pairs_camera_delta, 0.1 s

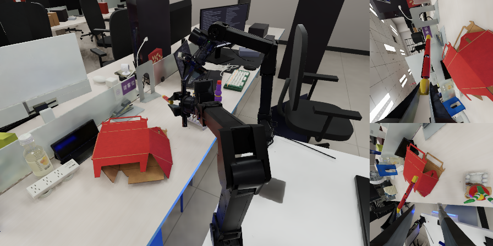R 12 -196 960, -53 82 23, 60 17 78, 45. L -56 -79 811, -70 -16 70, 4 96 26, 16. Camera 688, 0 -81 -59

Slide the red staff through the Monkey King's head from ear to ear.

R: position x=+36 y=+7 z=+31 rotation rx=+23.5 ry=+0.9 rz=+2.4 grip=+1 | L: grip=-16
